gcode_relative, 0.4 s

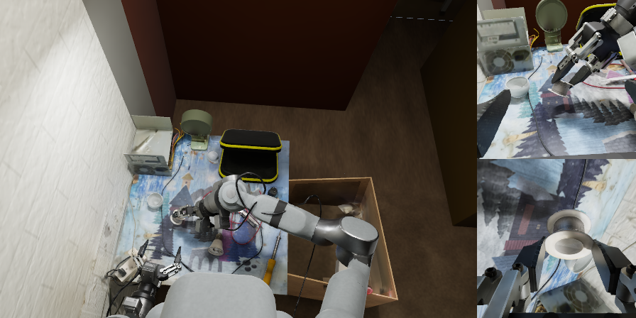R 421 189 70, 4 67 -74, -33 71 62, 46. L 301 209 151, 96 -13 -26, -13 -99 3, 100. Camera 9 -17 1295, 47 1 -88, 7 -100 2

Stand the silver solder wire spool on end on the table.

T1 G91 G1 X-26.4 Y-24.2 Z-4.4 A-11.3 B-17.9 C24.1 S30.4
